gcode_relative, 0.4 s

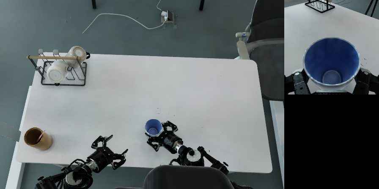R 361 21 86, 58 63 -51, 74 -68 0, 75. L 279 160 131, 66 -56 -50, 65 76 0, 88. Camera 72 55 1209, 38 2 -93, 4 -100 0

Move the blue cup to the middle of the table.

T1 G91 G1 X-0.7 Y29.8 Z-19.8 A0.3 B0.1 C2.4 S35.1
